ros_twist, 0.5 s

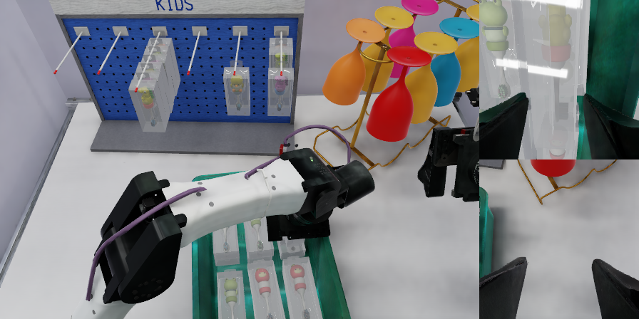R 256 -298 276, 85 7 -52, 8 -100 0, 66. L 259 -66 83, 46 13 -88, 14 -99 -7, 59. Camera -122 -4 751, 65 5 -76, 2 -100 -4

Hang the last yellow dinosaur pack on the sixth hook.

right_twist: {linear: {x: 0.000, y: 0.000, z: 0.000}, angular: {x: 0.00, y: 0.00, z: 0.00}}
right_gripper: {position: 0.066}
left_twist: {linear: {x: -0.001, y: 0.000, z: 0.001}, angular: {x: 0.00, y: 0.01, z: 0.00}}
left_gripper: {position: 0.058}
